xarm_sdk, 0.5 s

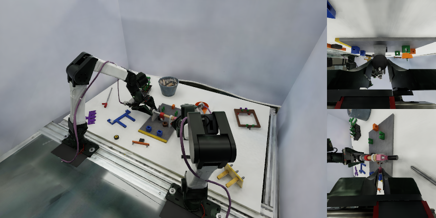R 293 -87 78, 70 51 -50, 1 -70 -71, 9. L 335 74 67, -1 -52 -86, 100 0 0, 46. Camera -290 -340 692, 68 37 -63, 47 -88 -1
right.set_servo_cartesian([292.8, -87.0, 77.7, -124.9, -29.7, -34.7])
right.set_gripper_position(88)
left.set_servo_cartesian([334.6, 74.4, 67.0, -179.7, 31.2, 89.9])
left.set_gripper_position(443)

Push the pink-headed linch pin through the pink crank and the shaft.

right.set_servo_cartesian([301.3, -86.2, 78.0, -124.7, -29.9, -34.8])
right.set_gripper_position(0)
left.set_servo_cartesian([334.5, 74.4, 67.1, -179.7, 31.2, 89.9])
left.set_gripper_position(8)
